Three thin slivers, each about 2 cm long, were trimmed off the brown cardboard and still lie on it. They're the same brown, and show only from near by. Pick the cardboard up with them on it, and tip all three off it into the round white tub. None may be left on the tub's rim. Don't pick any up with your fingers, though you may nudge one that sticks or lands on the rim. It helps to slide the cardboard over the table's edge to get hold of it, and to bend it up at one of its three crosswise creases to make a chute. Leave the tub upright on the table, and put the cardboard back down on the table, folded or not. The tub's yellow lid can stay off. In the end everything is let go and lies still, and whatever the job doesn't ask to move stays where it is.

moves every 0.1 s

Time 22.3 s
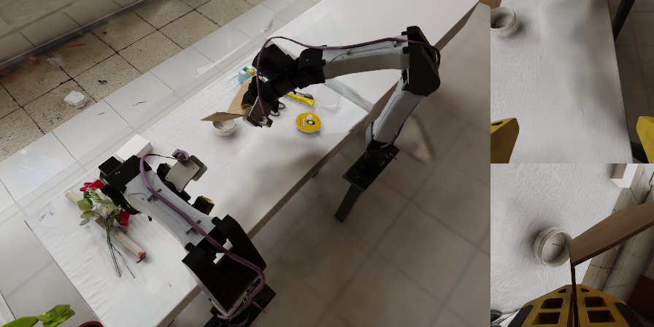C557 R496687415434574514427433511002 L469681347550571550572498430094

R500506445505510510499
R501518447503515511499
R499522451501519513500
R497525456499522517500
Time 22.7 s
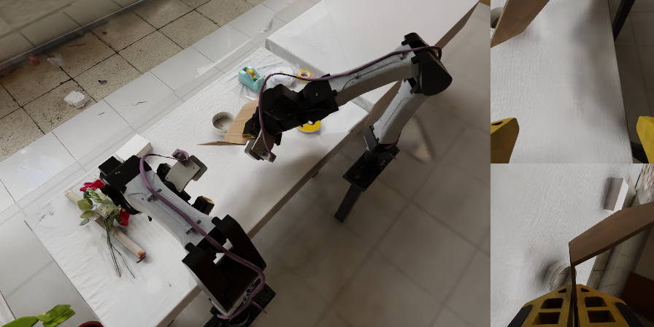C557 R497690392428568518434426513002 L469681347550571550572498430094

R495528459498523519500
R494538463498523519500
R494543466498522519499
R494541475500520519499
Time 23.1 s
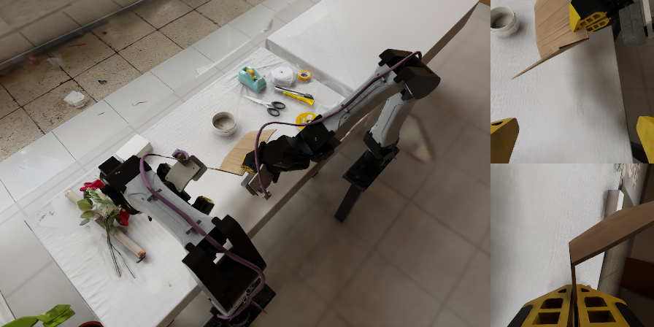C557 R495703375423558526446419522002 L469681347550571550572498430094

R495538482500518518499
R496530493501515516499
R497526498502512514499
R500519504503509511499
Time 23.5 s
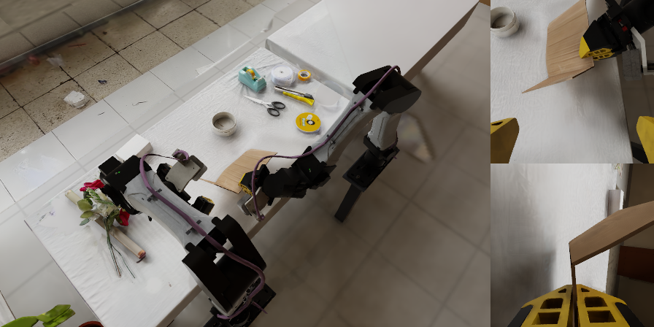C557 R493713368420549533458413527002 L469681347550571550572498430094

R502515505503507508499
R504511507503506505499
R504509507503505504499
R506511507504504502514
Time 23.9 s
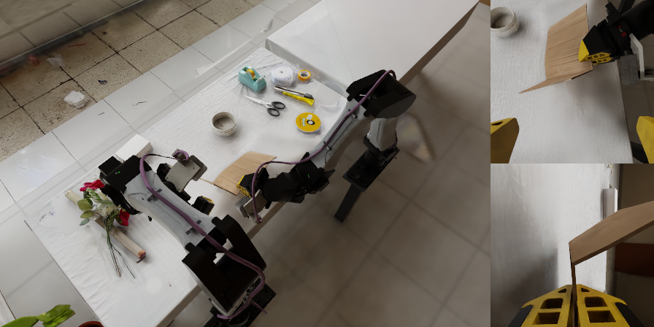C557 R492714368418545535464411529003 L469681347550571550572498430094

R508513506504504501511
R511518505504504499518
R512522504504503499510
R513524504504503499508
